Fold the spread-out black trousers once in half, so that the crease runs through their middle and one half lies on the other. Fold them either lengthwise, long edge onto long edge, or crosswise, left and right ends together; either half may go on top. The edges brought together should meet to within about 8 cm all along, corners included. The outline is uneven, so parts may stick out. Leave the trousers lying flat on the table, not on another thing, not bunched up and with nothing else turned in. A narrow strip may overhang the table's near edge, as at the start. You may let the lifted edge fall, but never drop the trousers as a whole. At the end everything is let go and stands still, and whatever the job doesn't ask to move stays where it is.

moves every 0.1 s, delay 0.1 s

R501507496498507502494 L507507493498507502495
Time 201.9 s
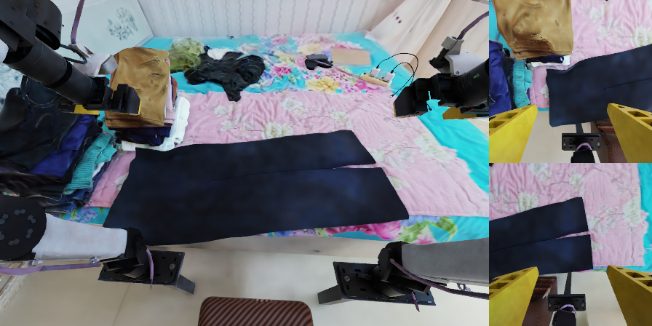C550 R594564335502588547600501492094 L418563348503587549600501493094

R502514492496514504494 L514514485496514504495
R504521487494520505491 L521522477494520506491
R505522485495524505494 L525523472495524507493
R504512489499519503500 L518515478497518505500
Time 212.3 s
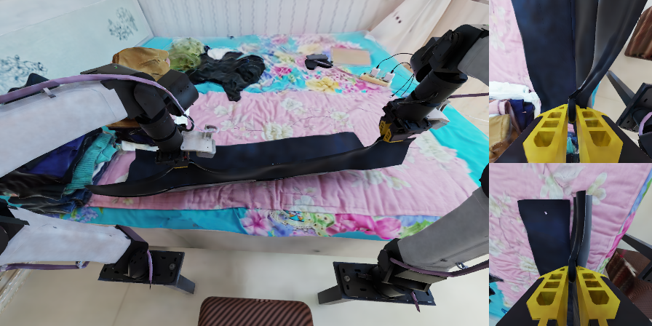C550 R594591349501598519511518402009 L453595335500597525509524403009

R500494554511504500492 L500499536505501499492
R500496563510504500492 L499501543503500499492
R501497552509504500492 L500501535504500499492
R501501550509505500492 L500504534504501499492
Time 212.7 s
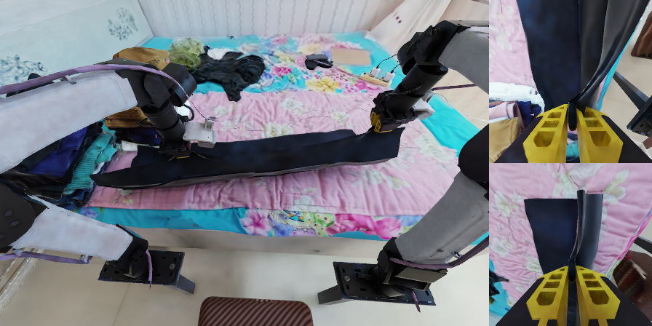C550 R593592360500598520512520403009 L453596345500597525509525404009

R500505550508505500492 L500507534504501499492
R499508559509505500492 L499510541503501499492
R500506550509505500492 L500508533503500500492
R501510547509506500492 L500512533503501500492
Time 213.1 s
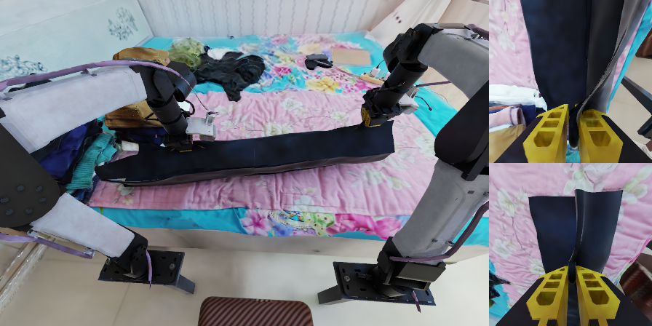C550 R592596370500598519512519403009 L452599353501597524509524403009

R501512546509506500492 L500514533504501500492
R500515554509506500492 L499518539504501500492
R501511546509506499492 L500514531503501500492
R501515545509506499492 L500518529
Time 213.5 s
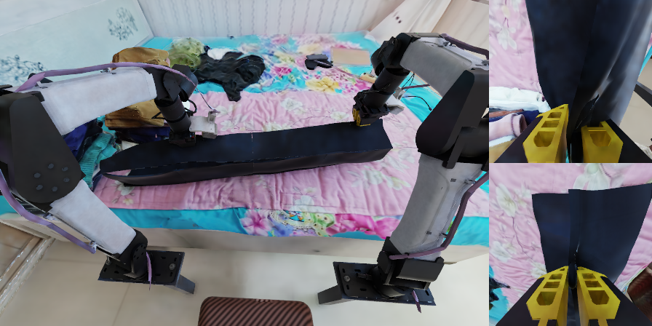C550 R592602379500598518513518403009 L451604362501597524510524403009

R502520543508507499492 L500523527
R501529548507507499492 L500531530501501500492
R502526541506507500492 L501528523
R503534536503507500492 L501535518495501501492
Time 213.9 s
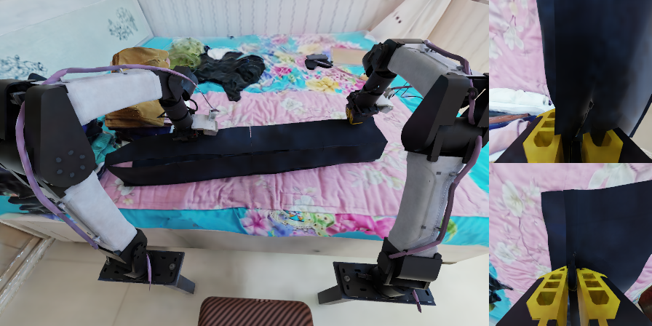C550 R591606388500597522514522403009 L450608371502596528510528404009

R503543528499507500492 L501542511491501502492
R502553522494507500492 L501548507487501502492
R502555513492507501492 L501549498485502502492
R502535513496506500492 L501537497488501500492
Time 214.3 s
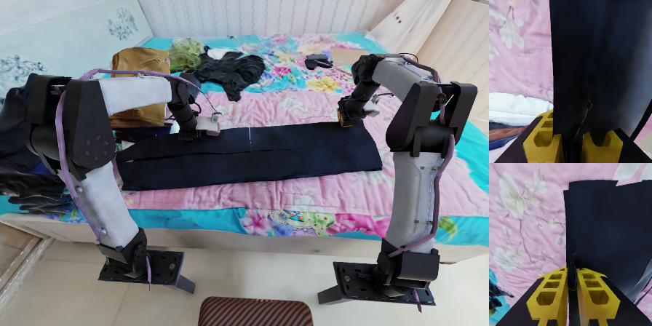C550 R590620396500598520513520403009 L450618378500597525509525404009

R503510517503506499492 L502522500493501499492
R503498520506506499492 L502514502495501499492
R503497520507506499492 L502512501496501499492
R503500519506506499492 L502512500496501499492
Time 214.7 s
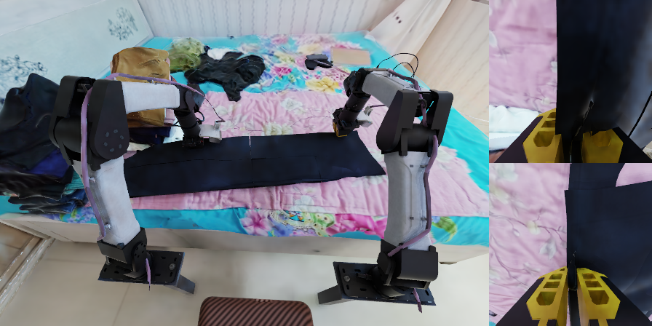C550 R590629396500599513513513402009 L450626379500598518509518402009

R503501517506506499492 L502512499496501499492
R503501517506506499492 L502511499496501499492
R503501517506506500492 L502512498496501499492
R503504518506506500492 L502512498495501500492
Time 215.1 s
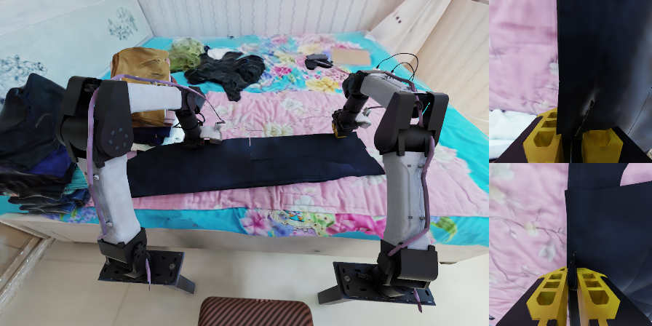C550 R590631396500599512513512402009 L450629379500599517509517402009

R502505518506506500492 L502511498496501500492
R502503518506506500492 L502509497496501500492
R502502518507506500492 L502506496497501500492
R502502518507506500492 L502505496497501499492
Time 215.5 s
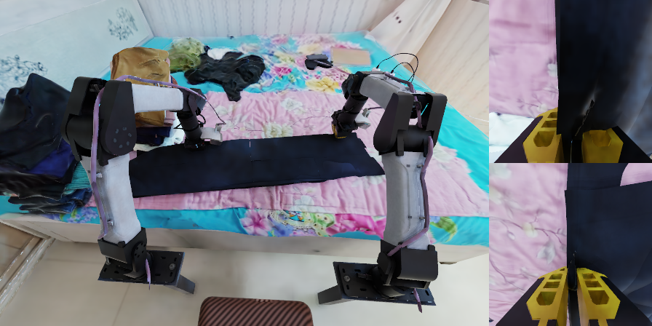C550 R591632397500599512512512401009 L450631380500599515509515402009

R502501518507506500492 L502505497497501499492
R502501518507506500492 L502505496497501499492
R502501518507506500492 L502505497
R502500517507505500492 L502503497
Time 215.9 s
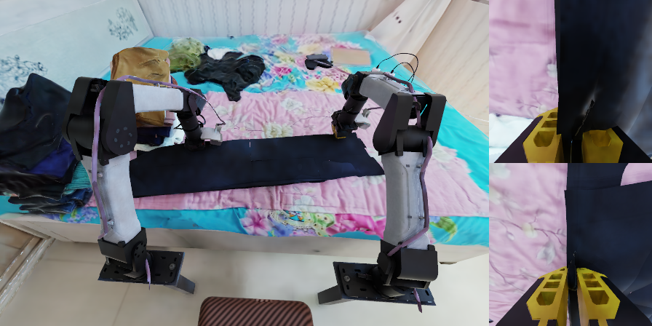C550 R591632397500599511512511401009 L450631380500599515509515402009

R502499517507505500492 L501502496
R502499516507505500492 L501501496
R502499516507505500492 L500501496
R502498515506505500492 L500501497
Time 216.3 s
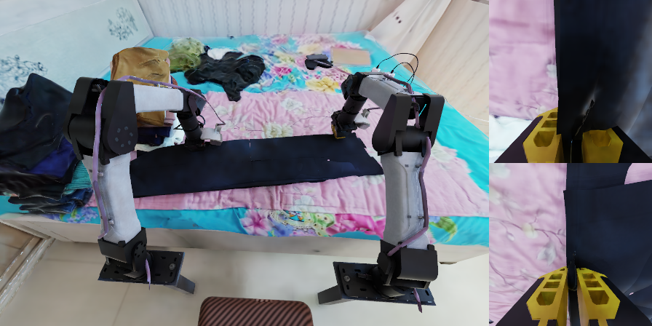C550 R590633397500599512512511401009 L450632380501599514509514401009

R502498515506505500492 L500501497
R502498514506505500492 L500501497
R502499513506505500492 L500501496
R502499512506505500492 L501501496
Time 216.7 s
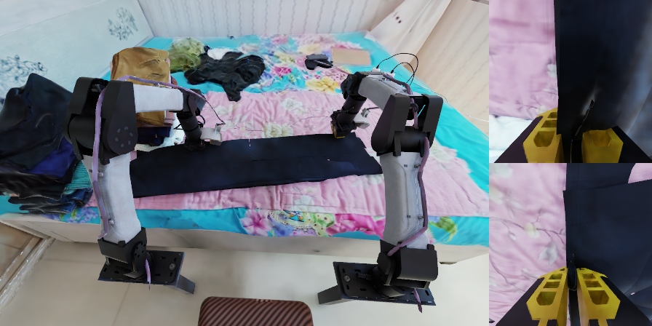C550 R590633398500599512512512401009 L450632380501599514510514401009

R502499512506504500492 L500501496
R502499511505504500492 L500501496
R502499510505504500492 L501501496
R502499510505504500492 L500501496
R502499510505504500492 L500501497
R501499510505504500492 L501501497
R501499509505504500492 L500501497
R501499509505503500492 L500501497
R501499509504504500492 L500501497
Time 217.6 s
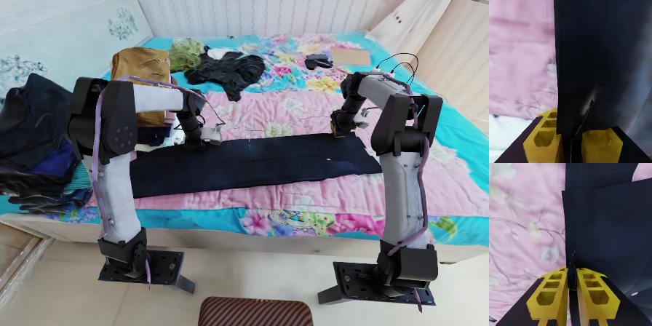C550 R590633399500599513511513402009 L450632380501599514510514402009

R501498509504503500492 L500501497
R501498509504503500492 L500501497
R502498509504503500491 L500501497
R502498509504503500491 L500501497
R502498509504503500491 L500501498
R501498508504503500491 L500501498
R501498508504503500491
R501498508504503500491
R501498508504503500491
R501498508504503500521 L500500499500501501522
R501498508504503500521 L500500499500501501522
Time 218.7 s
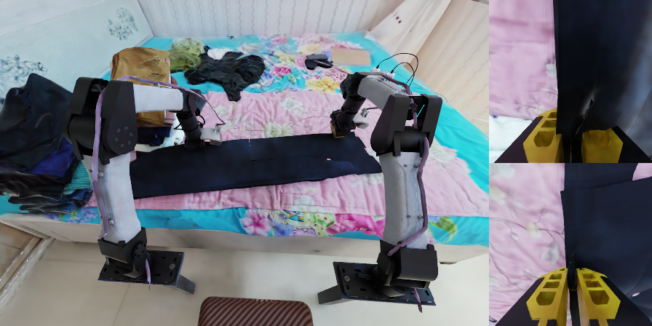C550 R590633399500599514509514401011 L450632379501599513510513401011

R501498505503500499516 L500500500500500501517
R499498487495494499500 L498498511505496500500
R498499479491491499500 L496496517507495500500
R497499478491491499500 L497496518508495500500
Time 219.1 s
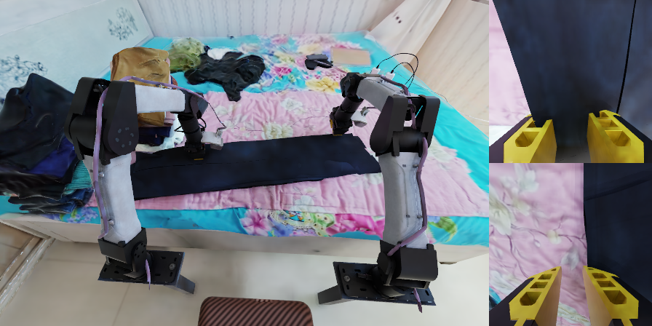C550 R591633407502597525500525403029 L451633375501600507504507400029

R497487479493491499511 L498486516509496500511
R497476480496492499511 L497475513509496500511
R498454479501494499521 L496456505511497500521
R497435478506495499516 L496436500515498500516
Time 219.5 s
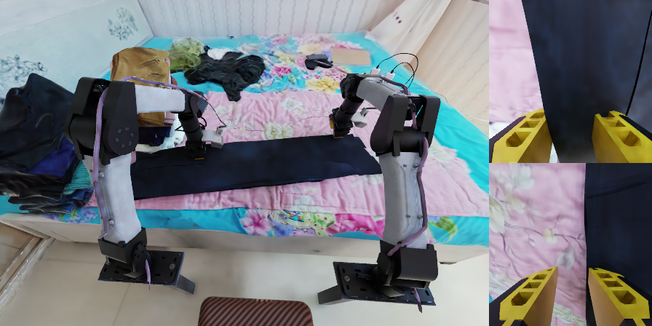C550 R591633404502597522504522403042 L451632377501599511506511401043

R497422473509496499525 L496425488516498499526
R496419469512496499518 L495426475515498500518
R496433463510496499527 L494446462509499501527
R496449459507496499519 L495462455504499502519
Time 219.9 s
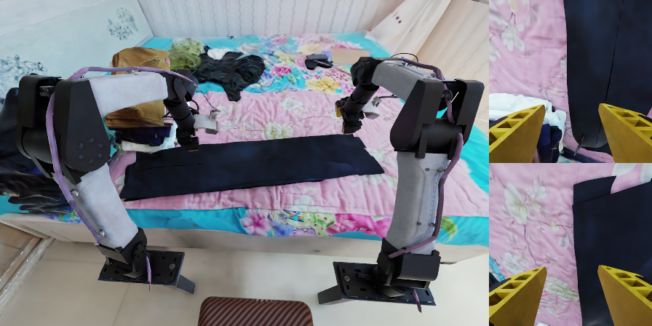C550 R590614395503596529505529404075 L450610374503596527508527404076

R497469472504496499510 L496481468501499502510
R498483486502496500500 L496490482
R499491496502496500500 L497496494
R499495497501496500500 L497499497
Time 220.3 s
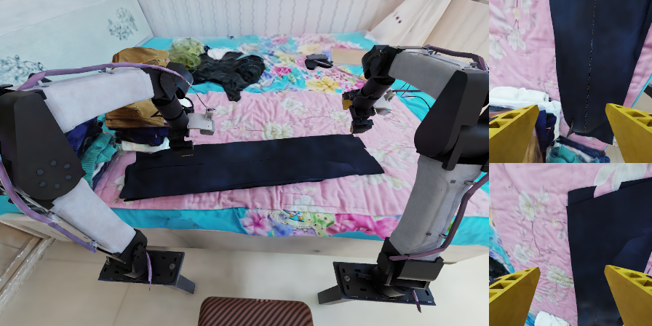C550 R589605388503594534505534406089 L450603365503596529508528404090

R499495496500496500500 L498498497
R499492496500496500500 L498498498
R498492497500497500500 L499497499
R498492497 L500496499
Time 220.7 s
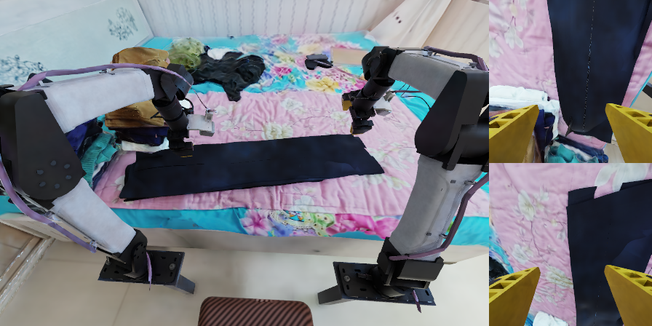C550 R590606388503594534507533406089 L449604365502596528508528404090

R498492497 L500496499
R499492498 L500497499
R499493500
R500495501
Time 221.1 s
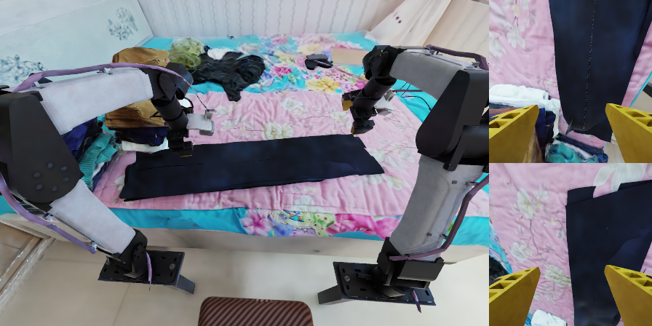C550 R589604387502594533508533406089 L449603364501596529509529405090

R500498501
hold
hold
hold
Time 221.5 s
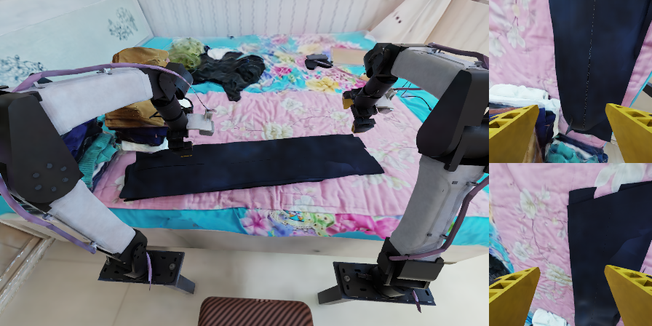C550 R589603387502594534508534406089 L449603364501596529509529405090

hold
hold
hold
hold
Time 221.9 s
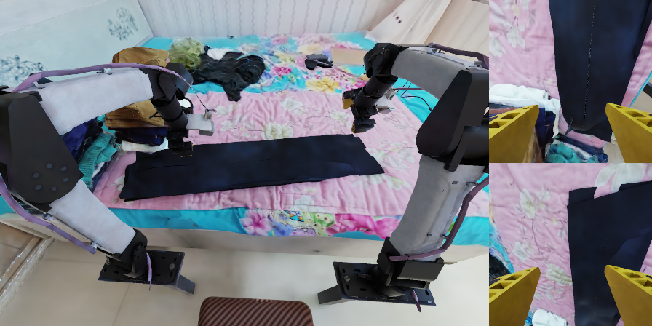C550 R589603387502594534508534406089 L449603364501596529509529405090

hold
hold
hold
hold
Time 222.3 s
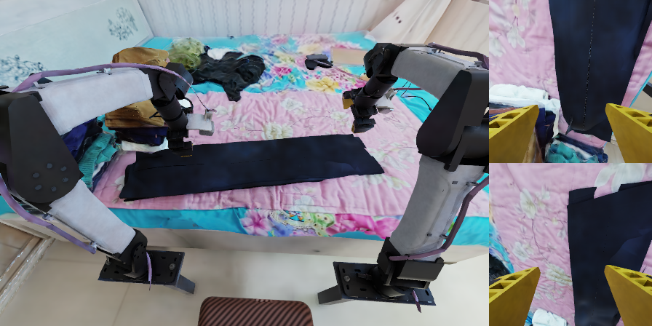C550 R589603387502594534508534406089 L449603364501596529509529405090

hold
hold
hold
hold
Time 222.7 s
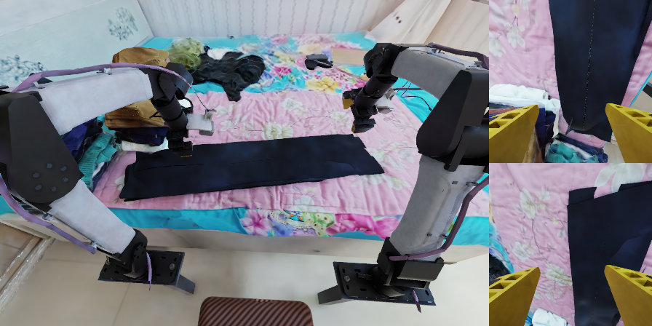C550 R589603387502594534508534406089 L449603364501596529509529405090

done
